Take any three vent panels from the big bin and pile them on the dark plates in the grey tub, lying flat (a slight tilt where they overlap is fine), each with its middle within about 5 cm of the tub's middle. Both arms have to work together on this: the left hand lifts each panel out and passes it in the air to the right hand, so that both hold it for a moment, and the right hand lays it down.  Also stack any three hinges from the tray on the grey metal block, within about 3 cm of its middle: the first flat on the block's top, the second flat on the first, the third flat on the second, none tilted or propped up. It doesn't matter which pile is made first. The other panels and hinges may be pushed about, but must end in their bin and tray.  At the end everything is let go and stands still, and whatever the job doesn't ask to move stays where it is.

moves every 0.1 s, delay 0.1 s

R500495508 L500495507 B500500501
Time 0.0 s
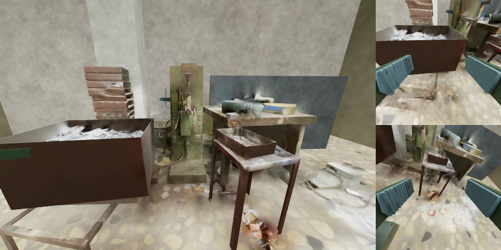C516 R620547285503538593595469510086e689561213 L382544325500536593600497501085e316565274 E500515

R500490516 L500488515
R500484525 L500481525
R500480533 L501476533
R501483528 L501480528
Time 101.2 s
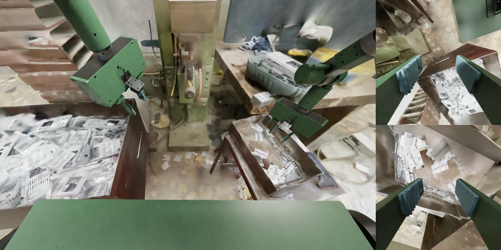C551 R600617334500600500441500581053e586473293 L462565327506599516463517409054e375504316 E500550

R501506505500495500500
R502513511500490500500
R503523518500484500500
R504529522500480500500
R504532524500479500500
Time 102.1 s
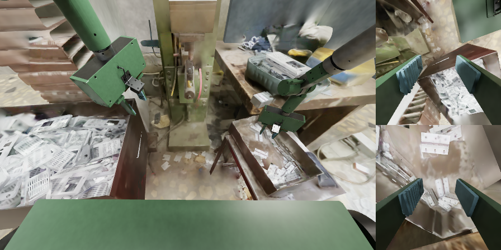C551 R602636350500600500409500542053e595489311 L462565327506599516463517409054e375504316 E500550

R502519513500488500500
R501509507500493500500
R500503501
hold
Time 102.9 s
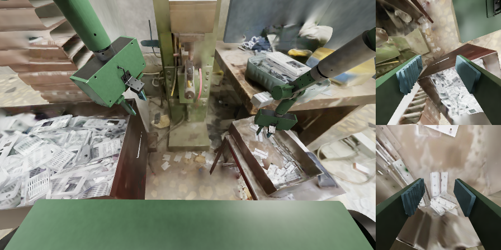C551 R603644355500600500404500528048e598497317 L461565327506599516463517409054e375504316 E500550

R499521502
R499517501
R500512499
R500506499
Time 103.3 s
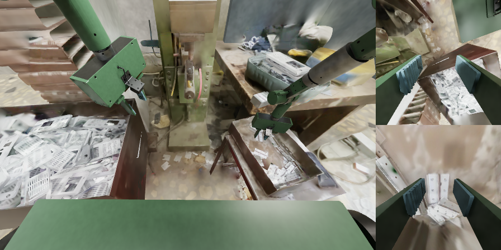C551 R603651356500600499404500527046e598502321 L461565327506599516463517409054e375504316 E500550

hold
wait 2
R500501500
R500503500
R500502500
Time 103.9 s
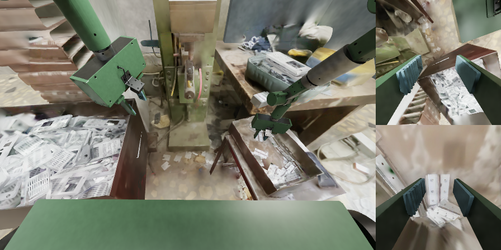C551 R603652356500600499404500527046e598503322 L461565327506599516463517409054e375504316 E500550

R500502500
R500503500
R500502500
R500502500
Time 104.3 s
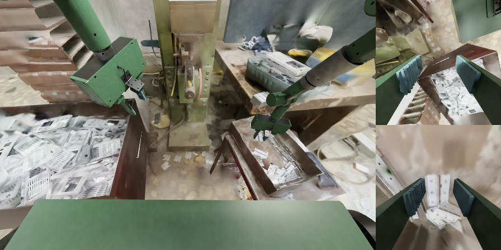C551 R603653356500600499404500527046e598504322 L461565327506599516463517409054e375504316 E500550

R500503500
R500502500
R500502500
R500503500
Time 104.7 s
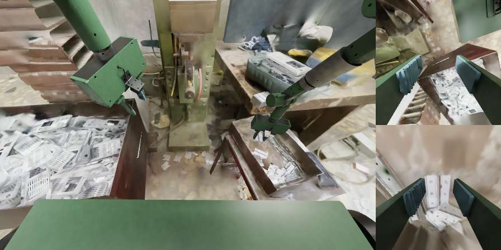C551 R603654356500600499404500527046e598504322 L461565327506599516463517409054e375504316 E500550

R500503500
R500500500
hold
hold
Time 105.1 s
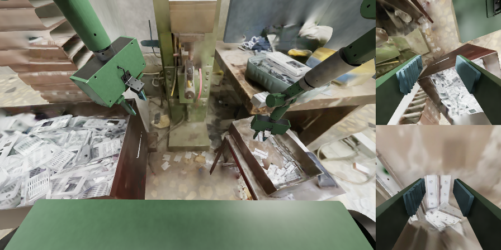C551 R603654356500600499404500526046e598505323 L461565327506599516463517409054e375504316 E500550

R500499500
R500498500
hold
R500499500500500500479
R500500499500500500479
R500500500500500500490
R500499500500500500491
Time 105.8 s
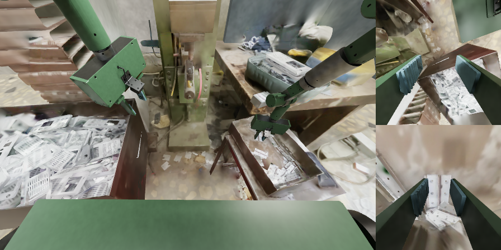C551 R603654356500600500404500527035e598504322 L461565327506599516463517409054e375504316 E500550

R500500500500500500491
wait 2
R499499498
R499499496
R499498494
R498496493
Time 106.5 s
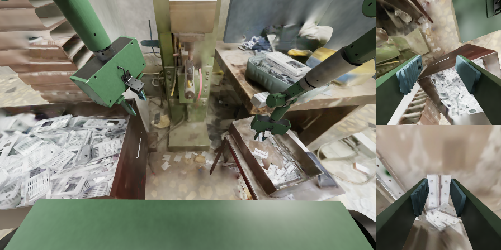C551 R602654355500600499404500527035e598504322 L461565327506599516463517409054e375504316 E500550

R498494493
R498492494
R498492496
R499493498
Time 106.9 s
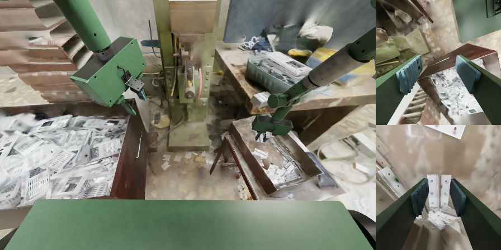C551 R602651352500600499404500526035e597501320 L461565327506599516463517409054e375504316 E500550

R500497499
hold
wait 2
R500493501
R500487500
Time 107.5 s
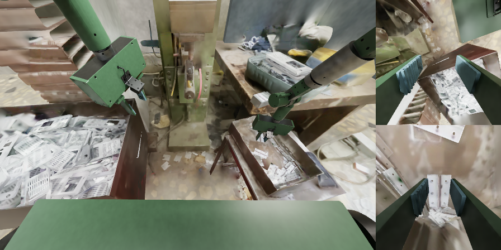C551 R602649352500600500404500526035e597499319 L461565327506599516463517409054e375504316 E500550

R500476500
R499467500
R499459501500501500490
R500454501500503500490
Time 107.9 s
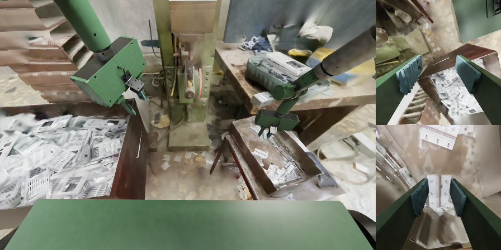C551 R602638351500600499404500527035e597491313 L461565327506599516463517409054e375504316 E500550

R500450499501510500490
R499447497501517500490
R500450495501522500490
R499454495501524500490
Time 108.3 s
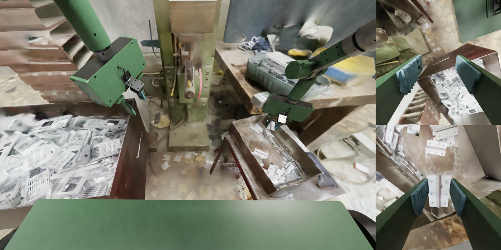C551 R601618350500600499410500545034e596478301 L461565327506599516463517409054e375504316 E500550

R499456496500525500490e478479472
R499458496500526500490e476483474
R497460506501526499490
R495461515501525499490
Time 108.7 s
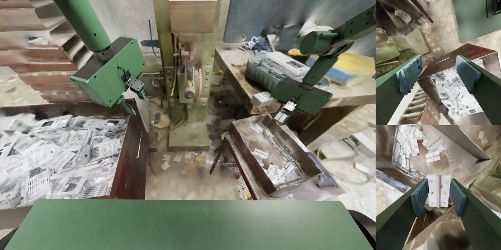C551 R601600348500600499434500575034e588471290 L462565327506599516463517409054e375504316 E500550

R491472535500519500490
R489484551500514500490
R488494556500510500490
R488499556500506500490
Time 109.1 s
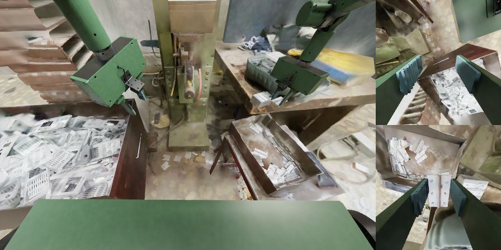C551 R597589365500600500457500590034e583474294 L462565327506599516463517409054e375504316 E500550

R490508549499504500490
R491516541499504500490
R495520521
R499520506
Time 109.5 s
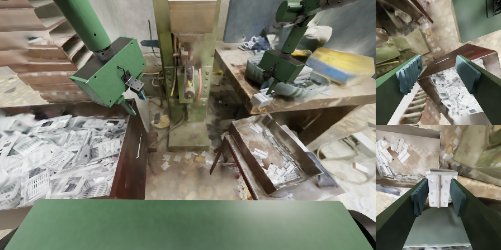C551 R593593384499600500463500593034e582485308 L461565327506599516463517409054e375504316 E500550

R500515500
R500510500
R500505500
hold
